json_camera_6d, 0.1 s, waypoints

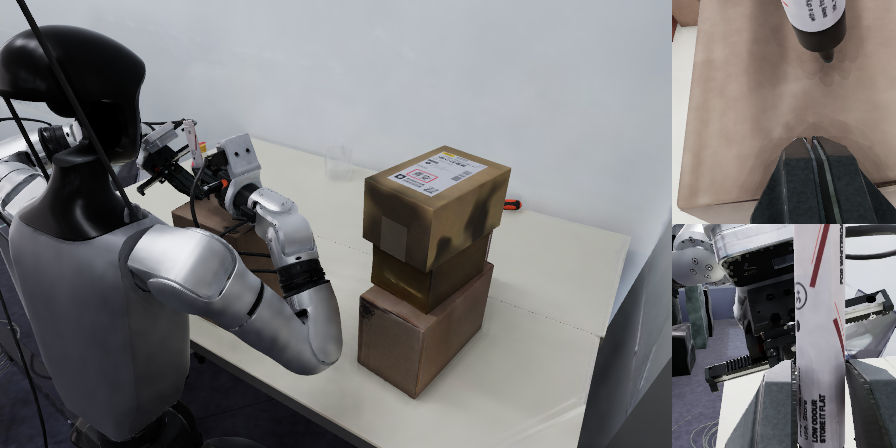R -210 -87 765, -75 -46 48, 65 -38 66, 15. L -233 -50 816, 76 65 -11, -58 58 -57, 0. Camera 595, 1 -86 -51
{"right": {"position": [-0.210, -0.087, 0.765], "rotation": [0.124, -0.803, -0.583, 0.651, -0.377, 0.658], "gripper": 0.015}, "left": {"position": [-0.233, -0.050, 0.816], "rotation": [0.303, -0.491, -0.817, -0.581, 0.585, -0.567], "gripper": 0.000}}

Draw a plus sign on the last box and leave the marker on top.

{"right": {"position": [-0.210, -0.082, 0.783], "rotation": [0.124, -0.806, -0.579, 0.660, -0.370, 0.654], "gripper": 0.000}, "left": {"position": [-0.236, -0.044, 0.819], "rotation": [0.325, -0.497, -0.805, -0.582, 0.565, -0.584], "gripper": 0.000}}
